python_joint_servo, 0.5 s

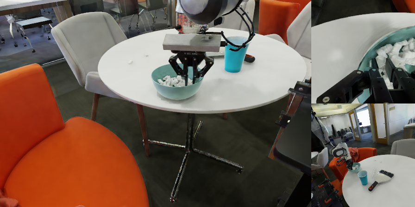R joints 33 37 -13 -131 25 166 59, 490 130 49, 1 -1 -100, 89 45 0, 19. Camera 175 601 372, 58 -57 -58, -73 -68 -7
arm.servo_j([0.567, 0.654, -0.233, -2.280, 0.434, 2.890, 1.037])
arm.gripper.move(0.019)

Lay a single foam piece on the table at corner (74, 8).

arm.servo_j([0.575, 0.661, -0.235, -2.286, 0.403, 2.917, 1.062])
